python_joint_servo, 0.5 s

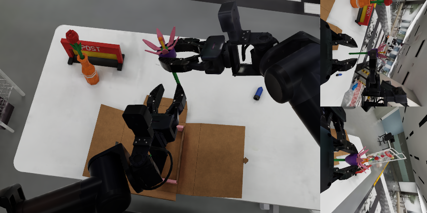R joints -49 -27 47 -83 -41 35 43, 536 57 304, 14 90 -41, 95 -25 -21, 43. L joints -13 34 -60 -115 49 -11 55, 461 40 251, 95 -14 -29, -2 -93 37, 42. Camera 141 28 926, 37 4 -93, 12 -99 0
right.servo_j([-0.857, -0.464, 0.825, -1.456, -0.719, 0.613, 0.750])
right.gripper.move(0.043)
left.servo_j([-0.230, 0.587, -1.052, -2.010, 0.857, -0.186, 0.966])
left.gripper.move(0.042)

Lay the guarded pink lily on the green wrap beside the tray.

right.gripper.move(0.000)
left.servo_j([-0.251, 0.566, -1.042, -1.968, 0.873, -0.184, 0.943])
